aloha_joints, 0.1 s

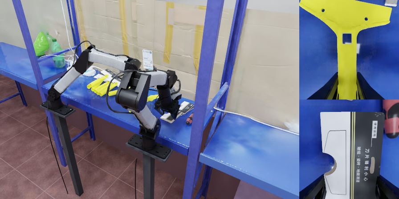R joints 3 56 36 -56 6 6, 181 -319 70, 23 -10 -97, -7 -99 8, 65. L joints -69 137 124 -74 -14 -75, 206 -123 60, 25 4 -97, 11 -99 -2, 24. Camera -661 -705 749, 73 43 -54, 51 -86 0
[-1.210, 2.395, 2.169, -1.299, -0.248, -1.313, 0.24, 0.050, 0.984, 0.629, -0.980, 0.106, 0.101, 0.66]

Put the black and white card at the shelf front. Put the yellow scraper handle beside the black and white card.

[-1.212, 2.417, 2.049, -1.150, -0.244, -1.282, 0.00, 0.028, 1.011, 0.471, -0.778, 0.065, 0.006, 0.25]
